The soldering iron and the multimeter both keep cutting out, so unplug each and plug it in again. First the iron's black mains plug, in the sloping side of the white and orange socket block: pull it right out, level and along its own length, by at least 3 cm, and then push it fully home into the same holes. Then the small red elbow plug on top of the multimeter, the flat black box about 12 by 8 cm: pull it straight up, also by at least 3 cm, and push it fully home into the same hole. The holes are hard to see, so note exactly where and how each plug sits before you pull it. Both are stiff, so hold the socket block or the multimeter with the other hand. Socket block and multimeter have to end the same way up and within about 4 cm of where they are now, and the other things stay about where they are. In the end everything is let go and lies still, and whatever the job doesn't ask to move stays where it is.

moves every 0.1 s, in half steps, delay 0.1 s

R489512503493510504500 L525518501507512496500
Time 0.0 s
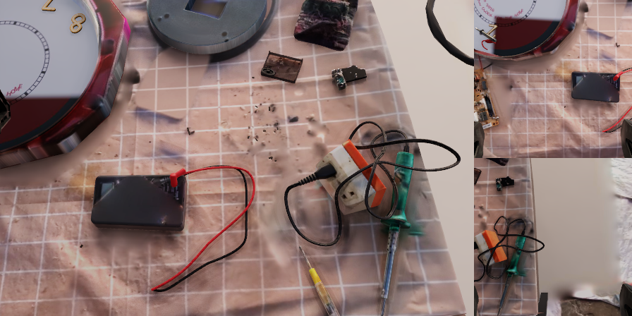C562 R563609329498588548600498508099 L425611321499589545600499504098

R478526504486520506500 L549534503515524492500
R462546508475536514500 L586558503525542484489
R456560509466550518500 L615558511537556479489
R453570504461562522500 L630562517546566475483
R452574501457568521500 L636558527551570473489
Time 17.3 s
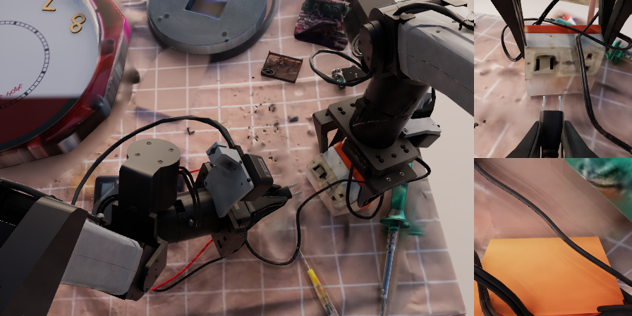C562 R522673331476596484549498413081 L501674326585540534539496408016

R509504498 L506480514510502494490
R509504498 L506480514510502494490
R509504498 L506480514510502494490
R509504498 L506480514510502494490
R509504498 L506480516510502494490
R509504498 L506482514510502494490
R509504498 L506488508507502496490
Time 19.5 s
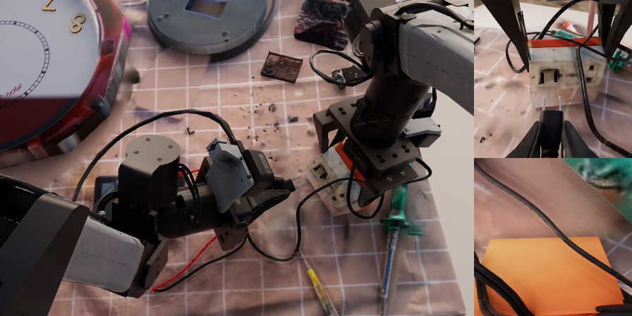C562 R522673331476596483550498413081 L502671328586536535538499407016

R507504498 L507500506
R507504498 L514498510
R507504498 L522498512
R507504498 L522498510
R507504498 L521502506
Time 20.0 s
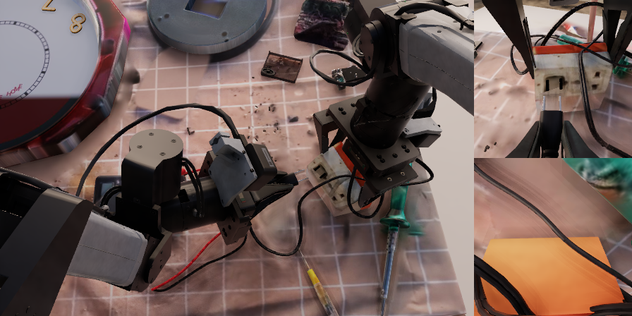C562 R522673331476596483550498413081 L504670330587535535537500407016

R507504498 L517504507
R507504498 L510506507497494503490
R507504498 L505506505497494503490
R507504498 L501504504498494501490
R507504498 L501504504
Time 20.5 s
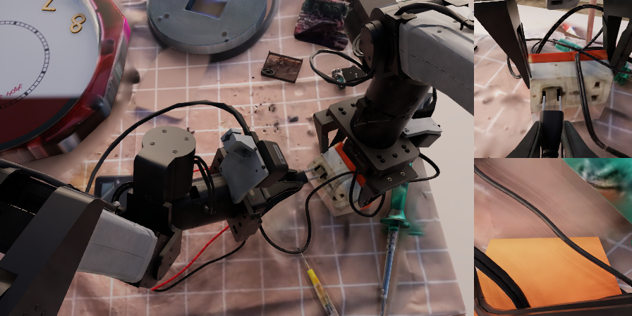C562 R522673331476596483550498413081 L507670330587535535537499407016

R507504498 L501504502
R507504498 L501504502
R507504498 L501504502
R507504498 L501504502
R507504498 L499504502
R507504498 L499504502
R507504498 L501504502
R507504498 L501504502
R507504498 L501504502
R507504498
R507504498
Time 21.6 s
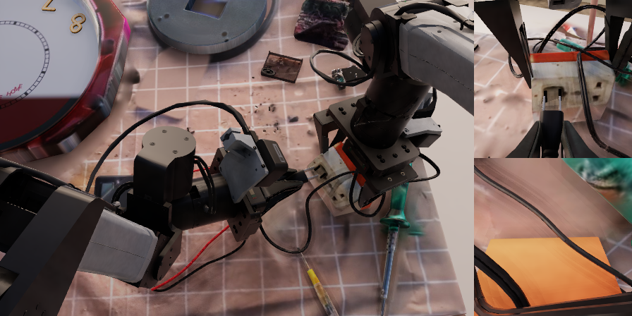C562 R522673331476596483550498413081 L507671330587535535538498408016

R507504498
R507504498
R507504498
R507504498
R507504498
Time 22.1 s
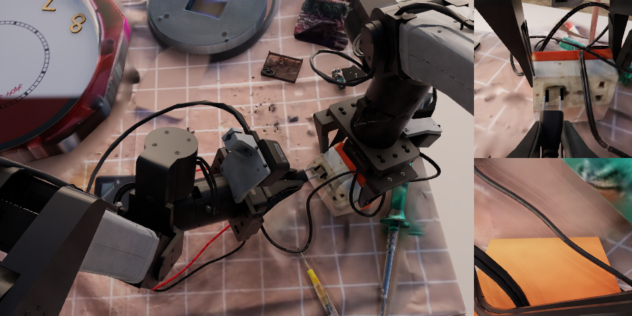C562 R522673331476596483550498413081 L507671331586536536539499408016

R507504498
R507504498 L501498496
R507504498 L502498494
R507504498 L504498495
R507504498 L503498497
R507504498 L504498499
R507504498 L506498502
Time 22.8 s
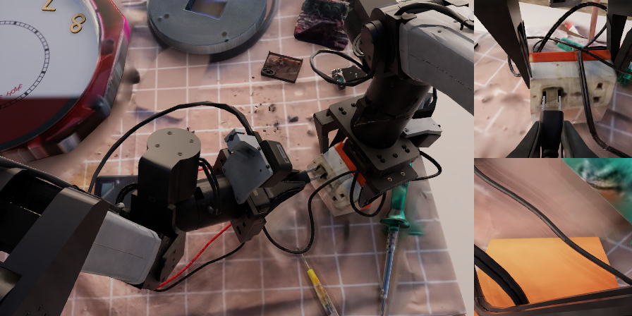C562 R522673331476596483550498413081 L508671330586536536539499408016

R507504498 L510498503
R507504498 L513498506
R507504498 L514498508
R507504498 L516498509
R507504498 L514498508
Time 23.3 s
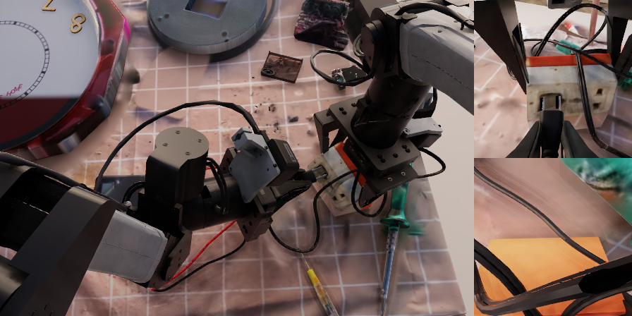C562 R522673331476596483550498413081 L510671331586537536540498408016

R505504497 L515496506
R502504499 L509494505
R499504498 L507494504
R497504497 L505494504
R497504497 L505494504
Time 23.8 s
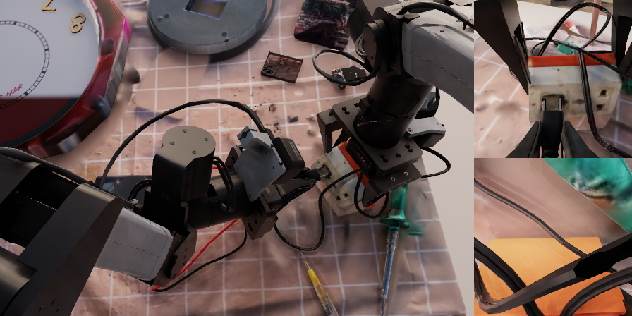C562 R523673331477596484549497413081 L511672331586537536539498408016

R497504497 L505494504
R497504497 L505494504
R497504497 L505494504
R497504497 L503492503
R495504496 L503494503
R495504496 L501494502
R495504496 L501494502
R495504496 L501494502
R493504496 L501494502
R493504496 L501494502
R493504496 L501494502
R493504496 L501494502
R493504496 L501494502
R494524486492496498490 L509496505
R492544477487494496490 L515500506
R476556460479490502490 L527506501500504500490
